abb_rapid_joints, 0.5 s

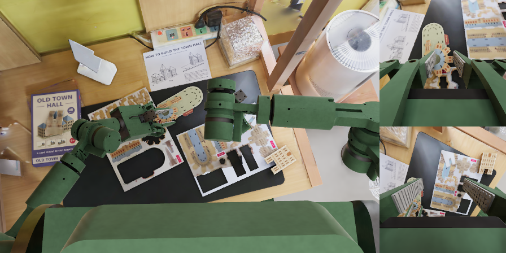R joints 146 -101 0 71 47 -94 -42, 372 -112 161, 13 -16 -98, -81 -58 -2, 83. L joints -80 -102 119 -82 -11 47 51, 402 75 36, 31 -57 -76, -92 -39 -9, 39. Camera 69 10 1160, 26 -1 -97, -2 -100 0
T_ROB_R: MoveAbsJ [145.6,-100.8,0.1,71.3,47.1,-93.9,-41.6], vmax, fine, tool0;
T_ROB_R: g_MoveTo 82.8;
T_ROB_L: MoveAbsJ [-80.3,-101.9,119.5,-82.4,-11.3,46.8,50.6], vmax, fine, tool0;
T_ROB_L: g_MoveTo 39.1;

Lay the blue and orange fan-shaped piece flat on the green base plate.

T_ROB_R: g_MoveTo 84.9;
T_ROB_L: MoveAbsJ [-79.9,-102.4,119.0,-82.2,-10.8,45.4,50.4], vmax, fine, tool0;
T_ROB_L: g_MoveTo 36.7;
